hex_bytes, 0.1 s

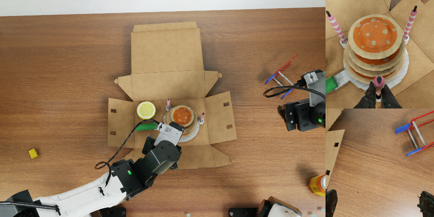R 324 662 261, -16 83 54, 96 2 26, 82. L 2 782 213, 38 62 69, 87 1 -49, 7. Camera 867, -3 93 36, 100 3 0

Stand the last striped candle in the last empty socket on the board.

8008008008008008002197E080081980B7DB80EFFF
